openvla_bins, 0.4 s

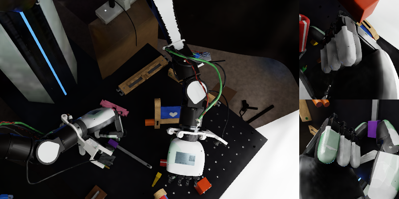R -106 129 929, 13 47 87, -55 77 -33, 15, tips 38 92 68, 39 52 72, 24 75 5, 40 72 -8, 55 70 -19. L 75 185 902, -35 36 87, -9 91 -41, 16, tips 17 -94 80, 18 -50 80, 14 -73 18, 31 -73 7, 48 -74 -3. Camera 913, 0 -41 -91

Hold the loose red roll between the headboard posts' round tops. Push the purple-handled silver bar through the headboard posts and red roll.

122 105 105 128 119 114 0 128 128 128 128 128 128 128 128 128 128 128 128 128 128 128 128 103 103 132 124 130 0 128 128 128 128 128 128 128 128 128 128 128 128 128 128 128
